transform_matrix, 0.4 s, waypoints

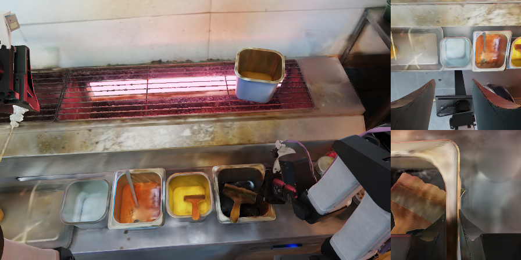R 235 -199 71, 60 23 -76, 3 -96 -26, 11. L 278 329 456, 47 -3 -88, 0 -100 3, 46. Camera -63 19 850, 56 -3 -83, -5 -100 0
right matrix: 0.797 0.028 0.604 0.235 -0.138 -0.964 0.226 -0.199 0.589 -0.263 -0.764 0.071; gripper: 0.011
left matrix: 0.884 0.003 0.467 0.278 0.017 -1.000 -0.026 0.329 0.466 0.031 -0.884 0.456; gripper: 0.046

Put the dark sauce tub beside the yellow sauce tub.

right matrix: 0.798 0.022 0.602 0.234 -0.135 -0.967 0.215 -0.199 0.587 -0.253 -0.769 0.070; gripper: 0.046
left matrix: 0.881 -0.001 0.473 0.278 0.011 -1.000 -0.022 0.329 0.473 0.024 -0.881 0.456
